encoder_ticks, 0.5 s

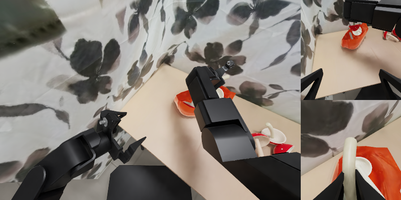R joints -32 -1 8 -54 -21 -71 23, 644 -324 157, 35 -68 -65, -90 -43 -3, 17. L joints -22 -21 -12 128 21 -28 -38, 355 71 288, 58 -70 -42, -77 -64 0, 99. Torso joints 0. Base. Camera 219 24 688, 50 -1 -86, 1 -100 2
1684,2036,2143,1433,1812,1239,2304,17,1798,1812,1914,3508,2283,1734,1619,99,0,0,0,2048

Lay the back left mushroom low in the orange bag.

1689,2008,2053,1520,1747,1318,2143,2,1798,1812,1914,3508,2283,1734,1619,99,0,0,0,2048
